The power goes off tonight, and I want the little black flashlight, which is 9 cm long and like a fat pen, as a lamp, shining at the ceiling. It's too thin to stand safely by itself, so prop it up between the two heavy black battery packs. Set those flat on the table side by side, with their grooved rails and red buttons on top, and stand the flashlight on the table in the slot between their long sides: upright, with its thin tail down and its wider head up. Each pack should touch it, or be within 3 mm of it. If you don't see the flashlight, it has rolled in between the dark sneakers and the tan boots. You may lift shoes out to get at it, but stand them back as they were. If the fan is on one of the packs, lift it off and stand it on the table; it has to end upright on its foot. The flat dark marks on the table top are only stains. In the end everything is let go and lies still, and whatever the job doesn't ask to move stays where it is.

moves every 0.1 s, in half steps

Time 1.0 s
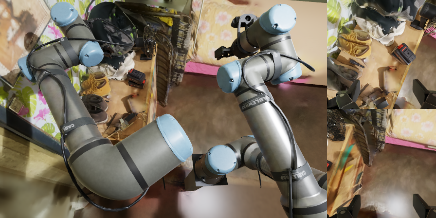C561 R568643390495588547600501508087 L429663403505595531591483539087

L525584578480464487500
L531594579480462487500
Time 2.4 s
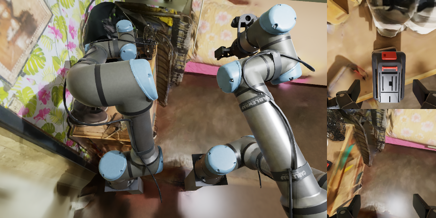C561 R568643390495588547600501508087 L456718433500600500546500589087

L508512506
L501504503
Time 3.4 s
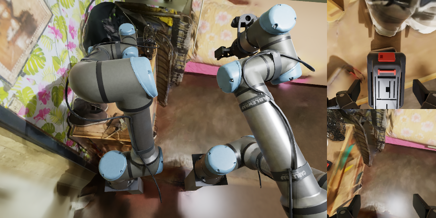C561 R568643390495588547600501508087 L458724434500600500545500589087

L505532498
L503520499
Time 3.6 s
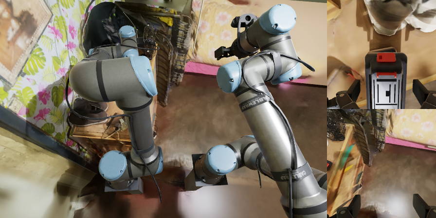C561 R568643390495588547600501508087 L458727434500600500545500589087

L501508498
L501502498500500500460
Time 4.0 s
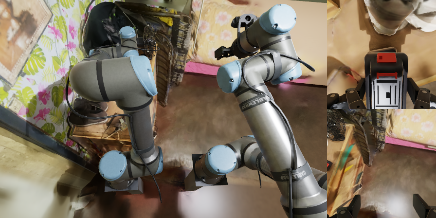C561 R568643390495588547600501508087 L458728434500600500545500589069

L501500498500500500460
L501500498500500500460
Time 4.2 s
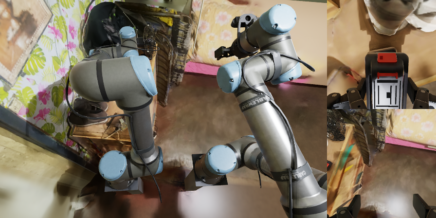C561 R568643390495588547600501508087 L458728434500600500545500589068

L501500498500500500460
L501500498500500500460
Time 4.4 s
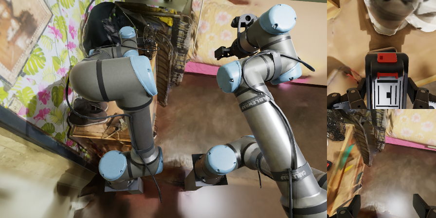C561 R568643390495588547600501508087 L458728434500600500545500589068

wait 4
L501488498
L500476500
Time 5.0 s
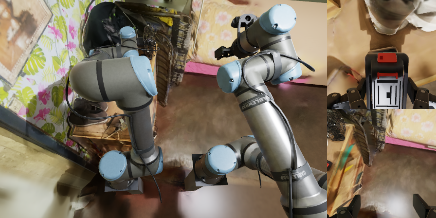C561 R568643390495588547600501508087 L458727434500600500545500589068

L493460477500492500490
L484450456502484501490
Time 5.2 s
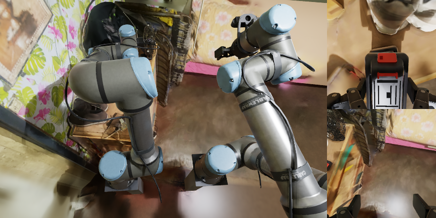C561 R568643390495588547600501508087 L458723432500600500543500590068

L479448434502476501490
L479448434500476500490
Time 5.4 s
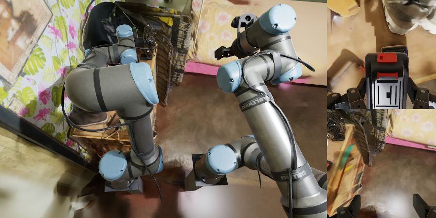C561 R568643390495588547600501508087 L456719426500600500536500593068

L485466459500484500490
L492484483500494500490
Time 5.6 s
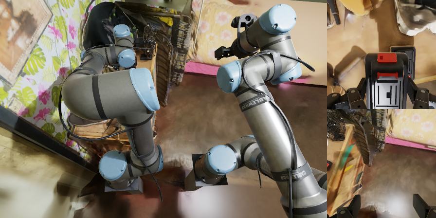C561 R568643390495588547600501508087 L454716422500600500532500595068

hold
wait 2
L494532493
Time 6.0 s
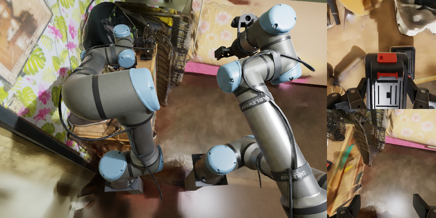C561 R568643390495588547600501508087 L454716422500600500532500595068

L486598468500498500490
L480656437500496500490
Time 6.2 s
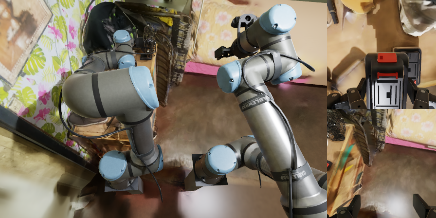C561 R568643390495588547600501508087 L454722420500600500532500595068

L482642431
L491574461
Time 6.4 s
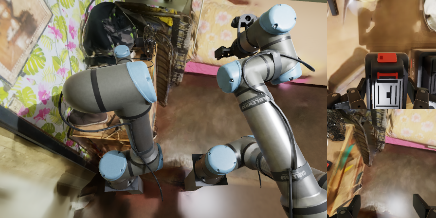C561 R568643390495588547600501508087 L452737413500600500530500595068

L496518489
hold
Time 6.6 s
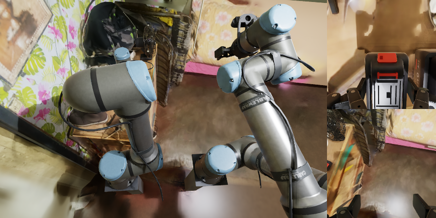C561 R568643390495588547600501508087 L451740412500600500530500595068

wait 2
L499504506500498500490
L500508511
L502512516500496500490
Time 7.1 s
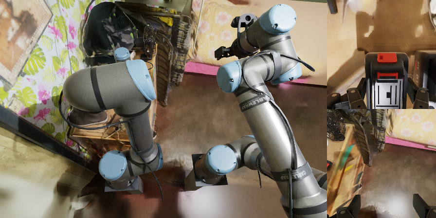C561 R568643390495588547600501508087 L451741413500600500529500596068

L502512516
L501508512
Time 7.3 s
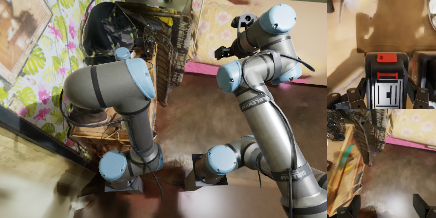C561 R568643390495588547600501508087 L452742414500600500529500596068

L499502506
hold
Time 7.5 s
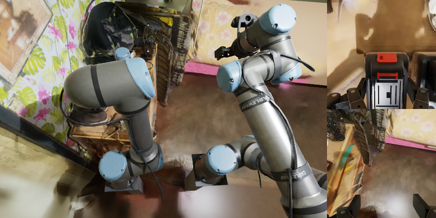C561 R568643390495588547600501508087 L451742414500600500529500596068

hold
L501498503500498500514
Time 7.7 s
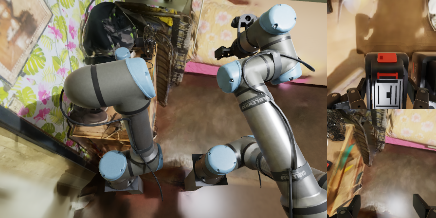C561 R568643390495588547600501508087 L451742414500600500529500596068

hold
hold
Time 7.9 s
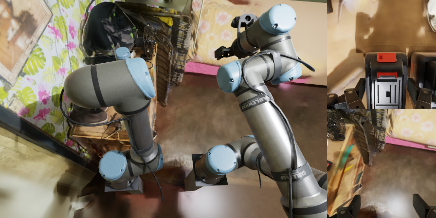C561 R568643390495588547600501508087 L452742415500600500528500596077

L501502498498500499496
L501502498498500499488
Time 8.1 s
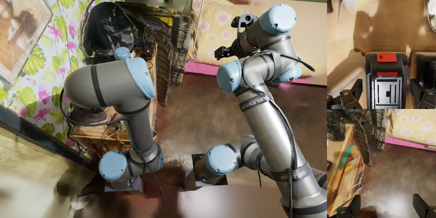C561 R568643390495588547600501508087 L452742414500600500528500596075

L500500500500500500489
hold
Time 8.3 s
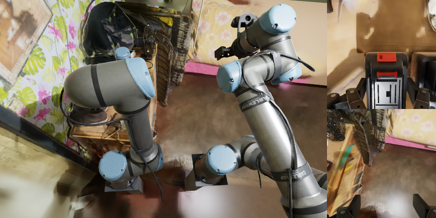C561 R568643390495588547600501508087 L452742415500600500528500596070

hold
hold
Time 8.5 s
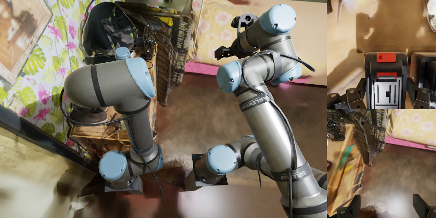C561 R568643390495588547600501508087 L452741415500600500528500596070

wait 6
L500494500
L500486500
L500470500
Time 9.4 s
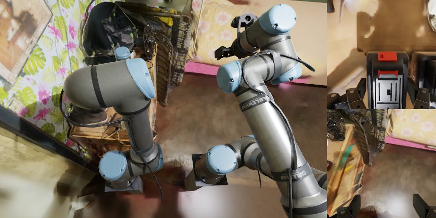C561 R568643390495588547600501508087 L452740414500600500528500596070

L499458502
L475434498500518500460
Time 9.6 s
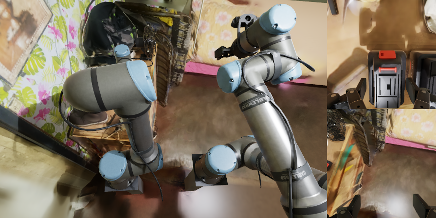C561 R568643390495588547600501508087 L451736414500600500529500596069

L452418494500534500460
L432406492500548500460
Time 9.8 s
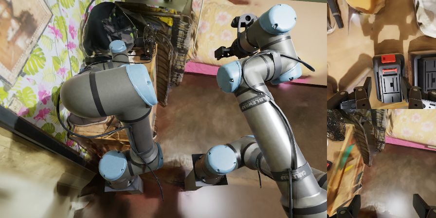C561 R568643390495588547600501508087 L448731413500600499537501593053

L432406490500546500460
L432406490498546499462
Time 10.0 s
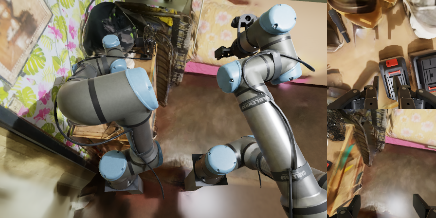C561 R568643390495588547600501508087 L441720412500600499553501585020

L432404490498546499473
L456438496500530500487
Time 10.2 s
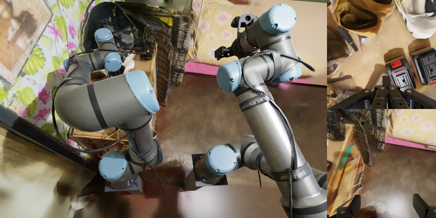C561 R568643390495588547600501508087 L435712411500600498564501577000

L480472500502514501500
hold
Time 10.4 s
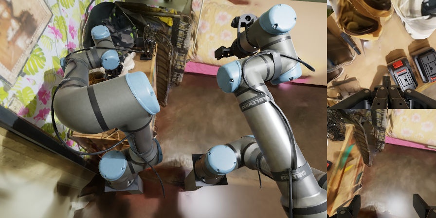C561 R568643390495588547600501508087 L434710411500600499566501575000

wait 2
L497500501
L489502500500506500500
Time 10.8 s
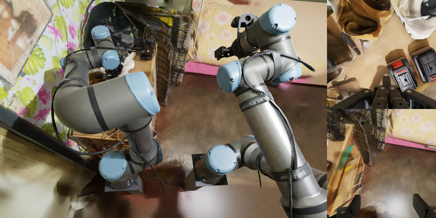C561 R568643390495588547600501508087 L433710411500600499567501575000

L476502500500514500500
L461504498500522500500
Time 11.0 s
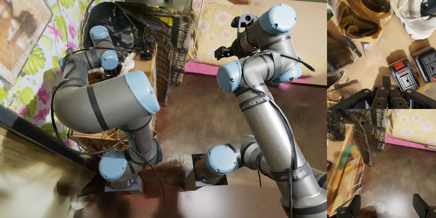C561 R568643390495588547600501508087 L431711411500600499570501571000

L451504498498526499500
L442504498500532500500
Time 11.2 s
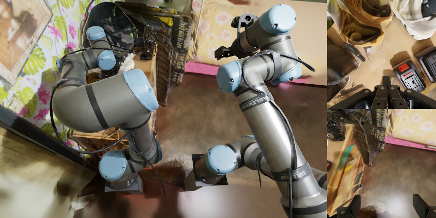C561 R568643390495588547600501508087 L427711411500600498576501565000

L434506497500536500500
L428506495500540500500
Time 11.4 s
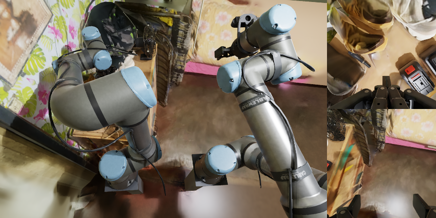C561 R568643390495588547600501508087 L421711410500600499583501555000

L423508490498540499500
L422506490498542499500
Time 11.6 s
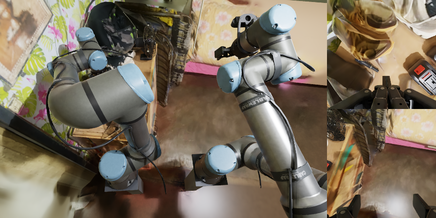C561 R568643390495588547600501508087 L414712409500600498590501544000

L421506487498544499500
L421506485498544499500
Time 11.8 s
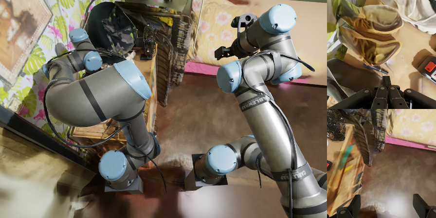C561 R568643390495588547600501508087 L407713408500600498595501531000

L424506484498542499500
L429506482500538500500
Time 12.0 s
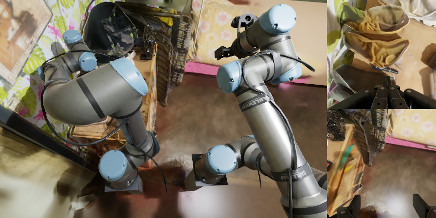C561 R568643390495588547600501508087 L402713407500600497598501522000

L436504483500536500500
L444504484499530497500
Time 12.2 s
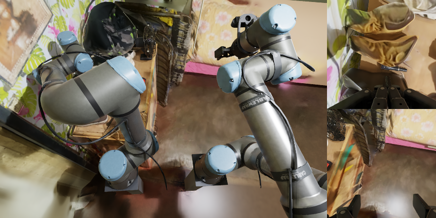C561 R568643390495588547600501508087 L395714405500600497600501508000

L454506484499526497500
L465504489498518499500
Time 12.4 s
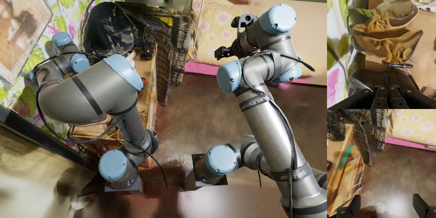C561 R568643390495588547600501508087 L391714404500600497600500500000

L479502493500512500500
L490500498
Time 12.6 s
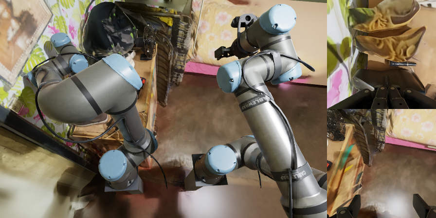C561 R568643390495588547600501508087 L389714403500600496600500497000

L496500500
hold
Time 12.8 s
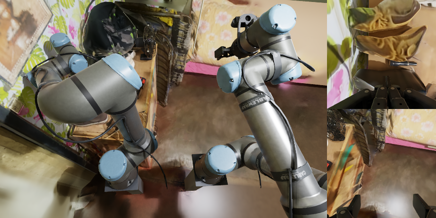C561 R568643390495588547600501508087 L389714403500600496600500497000

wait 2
L497520503
L494570504
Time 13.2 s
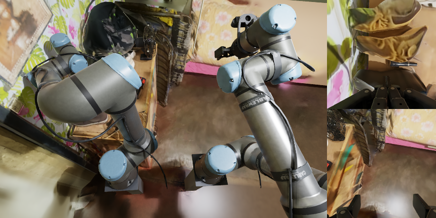C561 R568643390495588547600501508087 L389716403500600497600500497000

L492630499498500499500
L498668490
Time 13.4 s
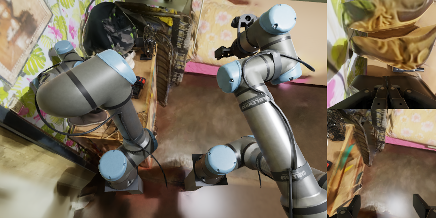C561 R568643390495588547600501508087 L388725404500600497600500497000

L504660482496500500500
L508614482
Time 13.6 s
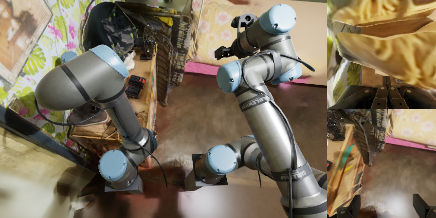C561 R568643390495588547600501508087 L388743402500600495600500497000

L505554489
L502516496
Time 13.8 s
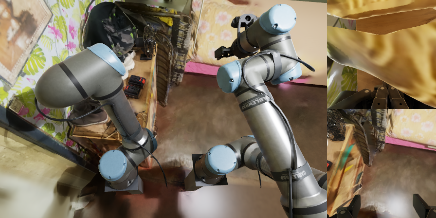C561 R568643390495588547600501508087 L389747401500600495600500496000

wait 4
L512500499
L525500498
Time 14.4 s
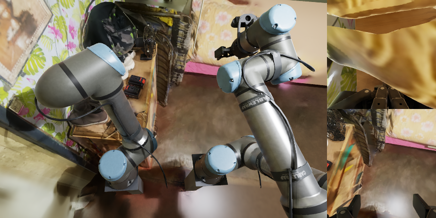C561 R568643390495588547600501508087 L390747401500600495600500497000

L529500498
L529498498500502500500
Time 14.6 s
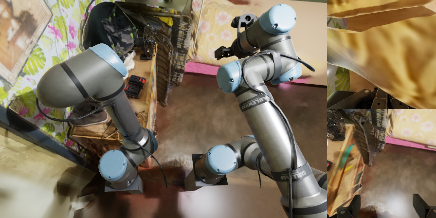C561 R568643390495588547600501508087 L392747401500600495600500497000

L529498498
L527498499
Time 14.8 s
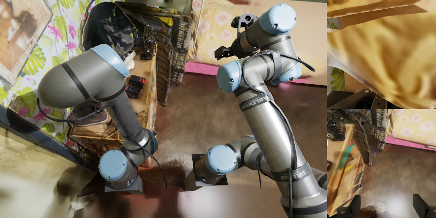C561 R568643390495588547600501508087 L395747400500600494600500496000

L527498499
L529498498
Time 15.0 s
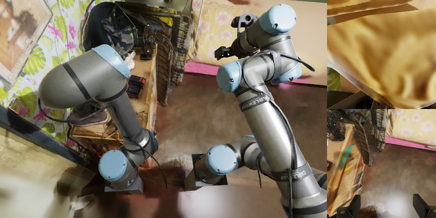C561 R568643390495588547600501508087 L396747400500600494600500496000

L529498498502502501500
L529498498
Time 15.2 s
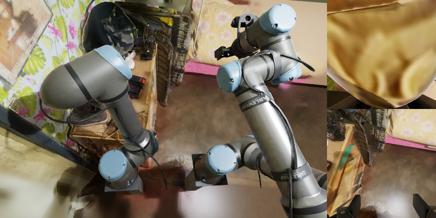C561 R568643390495588547600501508087 L400747400500600495600500495000

L529498499
L529498499
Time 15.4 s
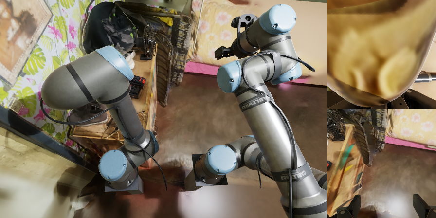C561 R568643390495588547600501508087 L402747399500600495600500495000

L529498499500502500500
L529498498
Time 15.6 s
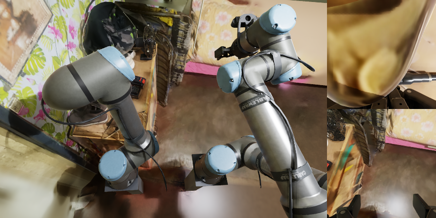C561 R568643390495588547600501508087 L405747399500600495600500494000

L529498498
L528498497
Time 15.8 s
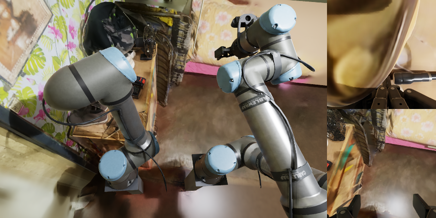C561 R568643390495588547600501508087 L407747399500600495600500494000

L529498498
L527498499500502500500
